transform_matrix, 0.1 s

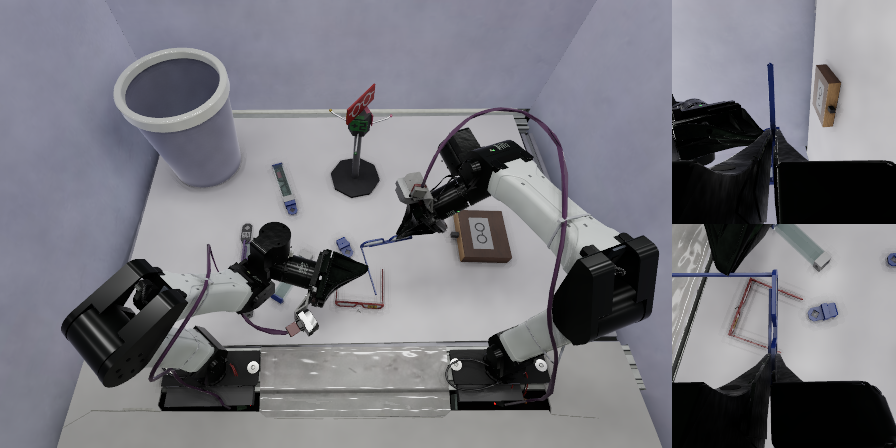R 232 -92 196, -22 82 -54, 96 27 1, 3. L 158 -11 173, -26 -96 -10, 2 10 -99, 3. Camera -112 42 851, 49 0 -87, -1 -100 0
right matrix: -0.154 0.963 -0.220 0.232 0.513 0.269 0.816 -0.092 0.845 0.013 -0.535 0.196; gripper: 0.003
left matrix: -0.965 0.023 -0.263 0.158 0.264 0.097 -0.960 -0.011 0.003 -0.995 -0.100 0.173; gripper: 0.003

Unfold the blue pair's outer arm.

right matrix: -0.153 0.963 -0.221 0.232 0.513 0.269 0.815 -0.092 0.845 0.012 -0.535 0.196; gripper: 0.000
left matrix: -0.949 0.044 -0.311 0.153 0.314 0.094 -0.945 -0.010 -0.013 -0.995 -0.103 0.168; gripper: 0.000
